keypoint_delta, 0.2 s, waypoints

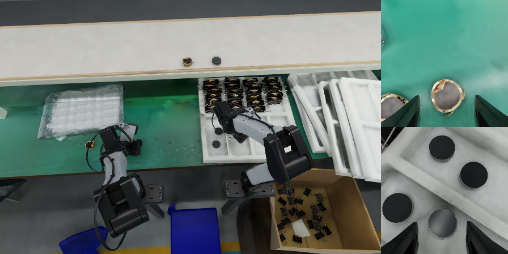R 236 848 444, 48 82 32, 57 -1 -82, 51. L -257 873 404, 13 77 63, 98 -1 -19, 58. Camera 918, 0 88 48, 100 0 0

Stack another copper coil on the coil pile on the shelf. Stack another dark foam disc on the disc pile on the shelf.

R502526501497501503502500495 L500526508504501497496501499
